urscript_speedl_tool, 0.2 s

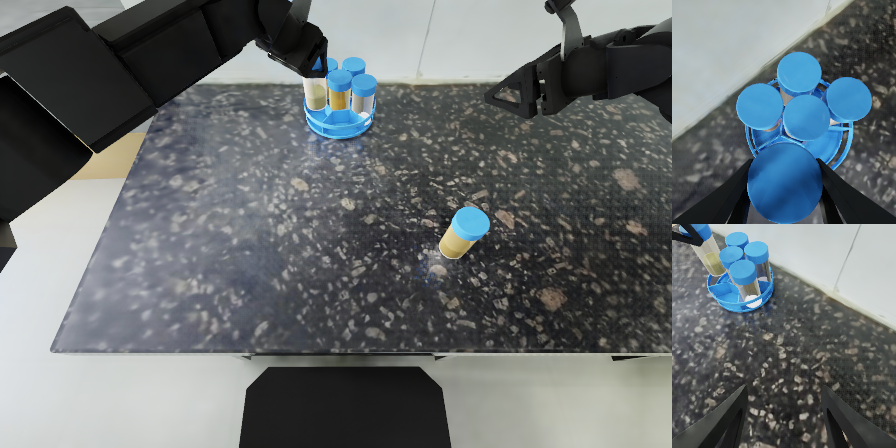R 255 290 404, -48 65 58, 78 2 62, 56. L -42 326 520, 40 80 44, 75 -1 -66, 46. Base. Camera 458, 0 87 50, 100 0 0

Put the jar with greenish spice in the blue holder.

speedl(in_tool([0.000, 0.000, 0.000, 0.00, 0.00, 0.00]), a=5) # right
rq_move(109) # right
speedl(in_tool([-0.005, -0.005, 0.005, 0.01, 0.03, -0.02]), a=5) # left
rq_move(251) # left
set_base([0.000, 0.000, 0.00])
